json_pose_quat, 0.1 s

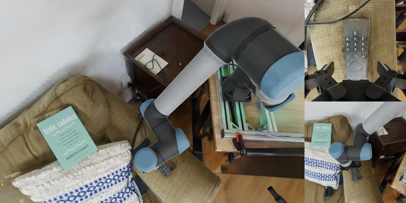R 398 387 228, -15 -19 -97, -70 -67 23, 85. Camera 412 562 1165, 3 -46 -89, -100 -7 0
{"arm": {"position": [0.398, 0.387, 0.228], "rotation": [0.115, 0.915, -0.387, -0.031], "gripper": 0.085}}

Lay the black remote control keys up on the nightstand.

{"arm": {"position": [0.398, 0.388, 0.228], "gripper": 0.045}}
